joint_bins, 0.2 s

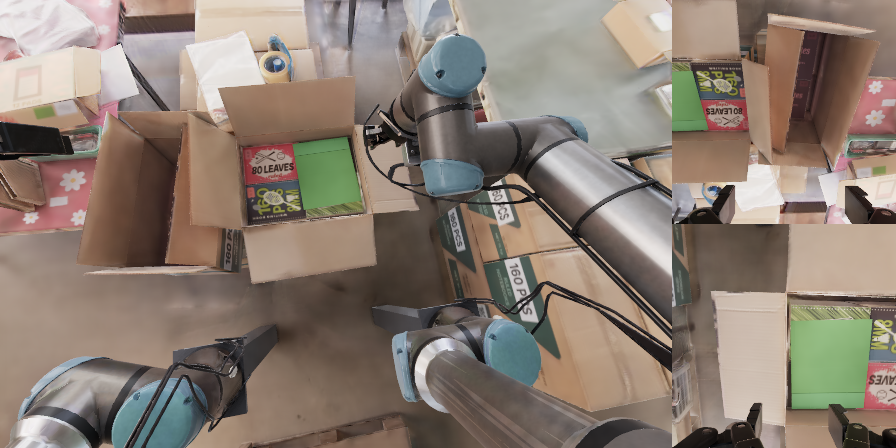R joints 90 -93 122 -133 -90 -1, 478 -172 283, 24 0 -97, -2 100 0, 57. L joints 72 -125 113 -104 -81 -16, 382 362 521, 47 1 -88, 1 100 1, 87. Camera 155 36 850, 24 -11 -96, -15 -99 7

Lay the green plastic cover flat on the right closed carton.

141 158 116 120 127 140 137 128 128 128 128 128 128 254
